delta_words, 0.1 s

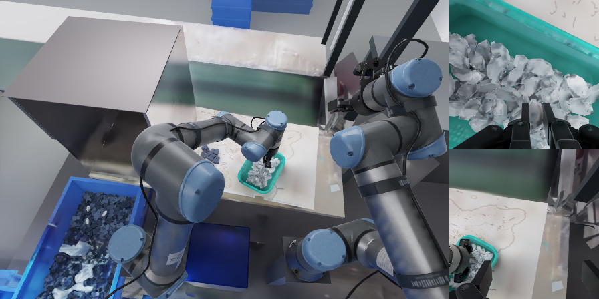R 379 602 511, 3 88 48, 100 -1 -4, 88. L 180 984 536, 0 100 0, 8 0 100, 15. Camera 1035, 0 85 52, 100 0 0

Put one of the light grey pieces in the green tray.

L right 2 down 2 away 1 tipaway 0 close 15
